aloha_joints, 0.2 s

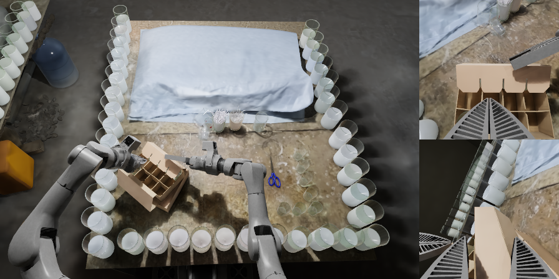R joints -37 4 0 -65 32 -70 28, 638 128 171, 33 87 -36, 30 -46 -83, 77. L joints 7 63 53 -102 -58 77 -25, 599 246 220, 35 -29 -89, -64 -77 0, 0. Camera 76 -12 1361, 48 -2 -88, -2 -100 1
[0.123, 1.102, 0.922, -1.785, -1.016, 1.337, -0.429, 0.00, -0.639, 0.064, -0.008, -1.135, 0.563, -1.226, 0.491, 0.64]

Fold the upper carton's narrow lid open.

[0.148, 1.101, 0.921, -1.784, -1.020, 1.316, -0.407, 0.00, -0.685, 0.019, 0.037, -1.280, 0.600, -1.341, 0.474, 0.65]
